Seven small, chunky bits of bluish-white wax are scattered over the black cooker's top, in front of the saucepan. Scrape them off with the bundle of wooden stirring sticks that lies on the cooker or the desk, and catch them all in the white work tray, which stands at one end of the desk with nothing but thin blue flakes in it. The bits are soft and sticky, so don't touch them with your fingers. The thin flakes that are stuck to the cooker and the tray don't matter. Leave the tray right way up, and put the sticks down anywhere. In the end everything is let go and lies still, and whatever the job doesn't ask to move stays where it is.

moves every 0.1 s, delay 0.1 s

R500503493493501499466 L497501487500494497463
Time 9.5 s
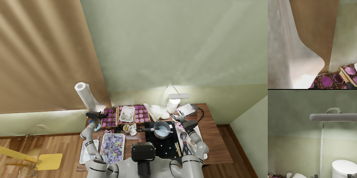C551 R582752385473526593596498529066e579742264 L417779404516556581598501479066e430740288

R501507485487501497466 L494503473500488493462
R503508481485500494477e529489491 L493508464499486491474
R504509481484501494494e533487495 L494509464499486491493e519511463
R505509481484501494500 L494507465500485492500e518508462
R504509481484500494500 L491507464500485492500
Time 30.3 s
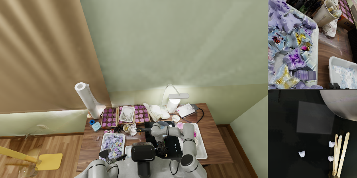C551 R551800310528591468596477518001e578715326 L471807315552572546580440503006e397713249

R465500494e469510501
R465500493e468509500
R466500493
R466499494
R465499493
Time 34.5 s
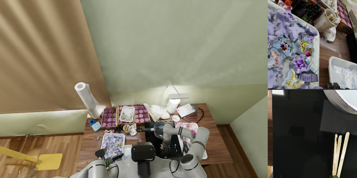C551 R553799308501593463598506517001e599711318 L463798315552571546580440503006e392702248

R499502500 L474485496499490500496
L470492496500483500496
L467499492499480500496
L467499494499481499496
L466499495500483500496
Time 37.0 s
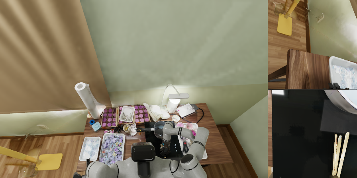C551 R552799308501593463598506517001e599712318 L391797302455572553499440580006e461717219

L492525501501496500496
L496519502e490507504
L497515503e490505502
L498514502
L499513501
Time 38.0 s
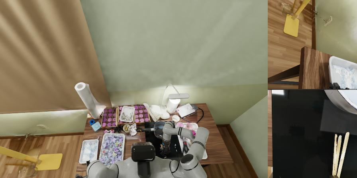C551 R552799308501593463598506517001e599712318 L388811301453572551495440580006e459725225

L499507502
L500505502
L500502502
hold
hold
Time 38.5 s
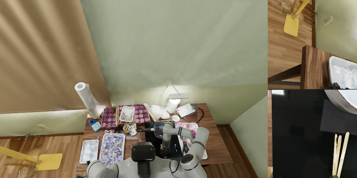C551 R552799308501593463598506517001e599712318 L388813302453572551496440580006e459726225

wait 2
R500500500500501500539 L500499500500500500528
R500500500500501500539 L500499500500500500528
R500495501500500500530 L502493497500500500522
R500490502500500500511 L504489493500500500505
R500475505 L511478487
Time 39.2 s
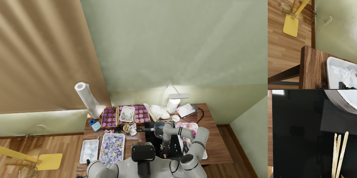C551 R552797308500593462598506517039e599710319 L388811301453571552496440580032e460723223

R501463508 L516469483
R501455510 L512464483
R502453510 L508465485
R502471507 L504480492
R502491503 L502496495
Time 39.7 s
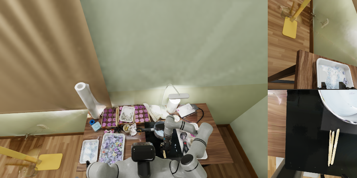C551 R552779312500593462598507516040e600702322 L393795296453571552496440580032e465713217

L502501499
hold
hold
hold
hold
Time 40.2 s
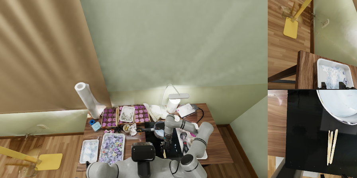C551 R552779312500593462598506516040e600701323 L393795296453572551496440580032e466712217

hold
hold
hold
hold
hold
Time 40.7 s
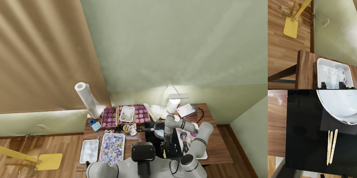C551 R552778312500593462598506516040e600701323 L394795296453572552496440580032e466712217

hold
hold
hold
hold
hold
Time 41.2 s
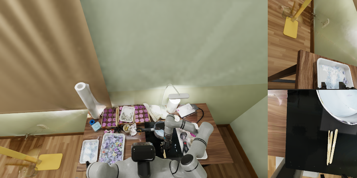C551 R552778312500593462598506516040e600701323 L394795296453572552496440580032e466712217

done
